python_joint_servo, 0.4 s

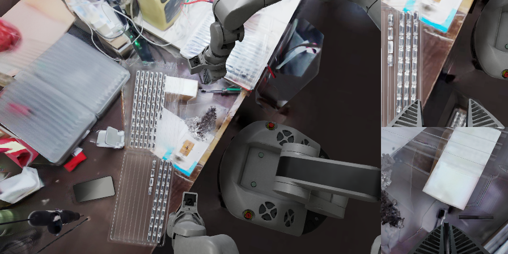R joints 32 -49 -92 -90 105 -74 -21, 516 -208 83, 9 7 -99, 58 -81 0, 6. L joints -78 69 140 -121 -36 50 -50, 449 298 171, 7 -7 -99, -98 -19 -6, 59. Camera 448 220 1153, 7 -21 -97, -96 -29 0
right.servo_j([0.554, -0.847, -1.601, -1.563, 1.841, -1.296, -0.363])
right.gripper.move(0.006)
left.servo_j([-1.360, 1.204, 2.452, -2.117, -0.629, 0.867, -0.876])
left.gripper.move(0.059)

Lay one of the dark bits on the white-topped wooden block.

right.servo_j([0.713, -0.790, -1.831, -1.615, 1.280, -1.191, 0.295])
right.gripper.move(0.000)
left.gripper.move(0.060)
